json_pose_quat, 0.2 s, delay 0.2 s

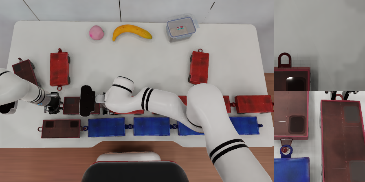R 305 99 41, 8 26 -96, 100 -1 8, 34. L 304 283 40, 0 -8 -100, 100 0 0, 19. Camera 149 -8 858, 25 -3 -97, -2 -100 3
{"right": {"position": [0.305, 0.099, 0.041], "rotation": [0.064, -0.699, -0.702, -0.122], "gripper": 0.034}, "left": {"position": [0.304, 0.283, 0.040], "rotation": [0.028, 0.706, 0.707, -0.028], "gripper": 0.019}}

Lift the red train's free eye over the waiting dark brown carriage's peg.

{"right": {"position": [0.301, 0.091, 0.071], "gripper": 0.035}, "left": {"position": [0.304, 0.284, 0.047], "gripper": 0.036}}
